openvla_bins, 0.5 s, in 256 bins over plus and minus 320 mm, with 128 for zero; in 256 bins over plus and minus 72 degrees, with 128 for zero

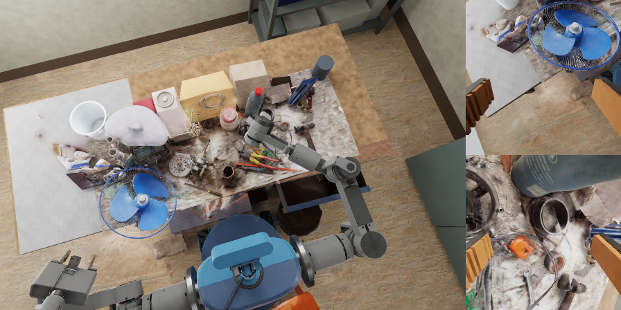R 120 -148 1281, 16 -33 93, 56 -74 -37, 68. L -478 322 878, -13 -33 94, 92 31 23, 68. Camera 1348, 0 -24 -97

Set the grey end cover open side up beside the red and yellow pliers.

102 154 145 113 92 129 255 128 128 128 128 128 128 255
